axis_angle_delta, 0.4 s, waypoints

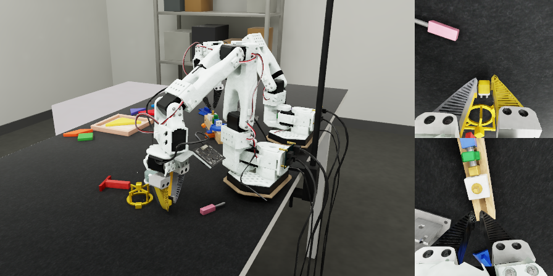R 233 -171 54, -13 5 -99, 86 49 -9, 0. L 89 276 26, 3 3 -100, 13 99 4, 11. Camera -224 738 340, 42 -84 -35, -89 -45 0

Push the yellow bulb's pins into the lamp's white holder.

right position: 0.1 -1.3 0.2; rotation: -0.12 -0.20 -0.97 37.4
left position: 7.6 -5.1 3.3; rotation: 0.01 -0.09 -1.00 10.2; gripper: 0.0
